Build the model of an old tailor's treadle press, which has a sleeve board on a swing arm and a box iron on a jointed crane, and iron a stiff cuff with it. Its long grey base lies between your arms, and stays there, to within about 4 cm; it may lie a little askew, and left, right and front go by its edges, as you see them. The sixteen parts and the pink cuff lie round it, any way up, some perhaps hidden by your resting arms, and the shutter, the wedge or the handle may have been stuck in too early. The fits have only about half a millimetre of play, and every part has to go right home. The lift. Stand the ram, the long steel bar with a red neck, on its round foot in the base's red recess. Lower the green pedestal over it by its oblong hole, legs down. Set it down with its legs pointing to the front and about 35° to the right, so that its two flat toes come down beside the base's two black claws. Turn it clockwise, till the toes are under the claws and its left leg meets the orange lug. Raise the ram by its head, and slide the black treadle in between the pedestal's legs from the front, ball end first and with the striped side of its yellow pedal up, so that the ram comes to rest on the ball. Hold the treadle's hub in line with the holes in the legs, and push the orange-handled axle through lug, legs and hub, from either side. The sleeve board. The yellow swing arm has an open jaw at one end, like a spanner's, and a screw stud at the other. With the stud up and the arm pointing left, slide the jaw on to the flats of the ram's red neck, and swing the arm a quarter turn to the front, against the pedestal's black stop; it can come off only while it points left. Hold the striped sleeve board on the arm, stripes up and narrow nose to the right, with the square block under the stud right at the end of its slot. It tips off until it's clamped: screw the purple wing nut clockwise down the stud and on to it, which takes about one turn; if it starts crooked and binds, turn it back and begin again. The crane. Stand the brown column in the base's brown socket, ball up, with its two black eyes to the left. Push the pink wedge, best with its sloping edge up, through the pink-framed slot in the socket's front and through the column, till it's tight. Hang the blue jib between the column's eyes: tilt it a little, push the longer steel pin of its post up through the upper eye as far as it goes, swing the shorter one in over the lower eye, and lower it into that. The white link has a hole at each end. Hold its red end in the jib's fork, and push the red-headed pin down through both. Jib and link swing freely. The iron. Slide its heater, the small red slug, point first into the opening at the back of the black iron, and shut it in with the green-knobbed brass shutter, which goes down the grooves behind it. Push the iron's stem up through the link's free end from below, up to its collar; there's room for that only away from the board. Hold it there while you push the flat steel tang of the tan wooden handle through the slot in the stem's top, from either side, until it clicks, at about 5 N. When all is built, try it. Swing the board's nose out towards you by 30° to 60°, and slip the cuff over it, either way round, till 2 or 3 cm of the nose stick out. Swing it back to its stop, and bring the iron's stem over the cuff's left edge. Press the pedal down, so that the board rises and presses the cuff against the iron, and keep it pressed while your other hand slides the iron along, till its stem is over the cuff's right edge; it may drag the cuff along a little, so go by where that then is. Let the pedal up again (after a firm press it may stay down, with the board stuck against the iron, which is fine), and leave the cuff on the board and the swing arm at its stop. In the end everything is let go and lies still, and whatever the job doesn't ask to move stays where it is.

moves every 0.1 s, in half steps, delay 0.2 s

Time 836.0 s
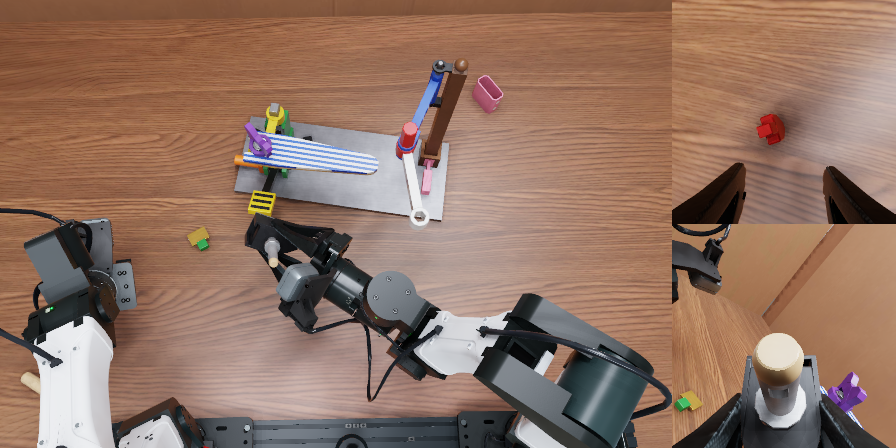C571 R475679310416494554545435562040 L410710303470586541595522523043

L491490487537466491500
L491490487537466491500
L489490488532470491500
L488490489526472493500
L489492494517480495500
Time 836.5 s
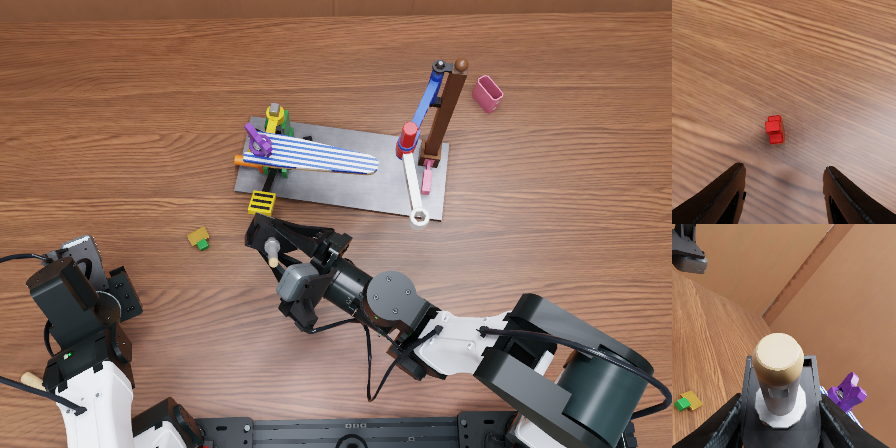C571 R475679310416494554545435562040 L410709301465574557589506546043

L489492494509486498500
L488492495504490499500
L488490495504492502500
L488490495503492503500
L489490496503494503500
